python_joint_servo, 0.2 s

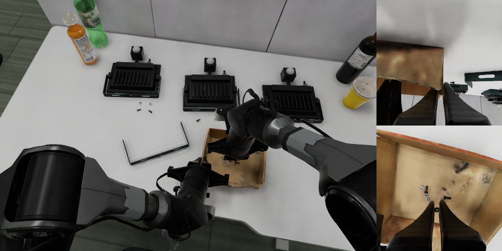R joints 40 112 -66 -3 51 26, 275 -98 47, 0 -1 -100, 22 -98 1, 6. L joints -76 118 -57 78 48 38, 240 -20 50, 73 -4 -68, -2 100 -8, 6. Camera 13 -28 705, 45 9 -89, 19 -98 0
right.servo_j([0.690, 1.963, -1.152, -0.047, 0.883, 0.461])
right.gripper.move(0.006)
left.servo_j([-1.327, 2.063, -0.991, 1.357, 0.839, 0.664])
left.gripper.move(0.006)

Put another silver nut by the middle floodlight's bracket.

right.servo_j([0.691, 1.945, -1.168, -0.045, 0.913, 0.468])
right.gripper.move(0.000)
left.gripper.move(0.003)
